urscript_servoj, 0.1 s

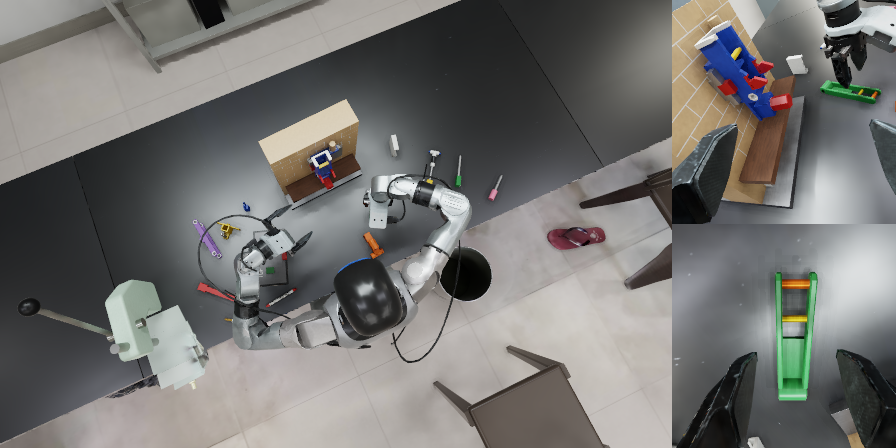R joints -76 -72 73 -9 -3 -18 78, 254 -162 58, 0 0 -100, 48 88 0, 49. L joints -25 62 3 -27 -42 20 -54, 270 69 196, 32 -92 -21, -89 -21 -41, 81. Camera 17 69 1189, 20 -8 -98, -41 -91 -1
servoj([-1.3196, -1.2501, 1.2669, -0.1658, -0.0463, -0.3219, 1.3575]) # right
rq_move(103) # right
servoj([-0.4333, 1.0870, 0.0557, -0.4746, -0.7359, 0.3426, -0.9511]) # left
rq_move(3) # left

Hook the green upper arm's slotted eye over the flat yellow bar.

servoj([-1.3029, -1.2361, 1.2782, -0.1557, -0.0670, -0.3221, 1.3361]) # right
rq_move(100) # right
rq_move(1) # left
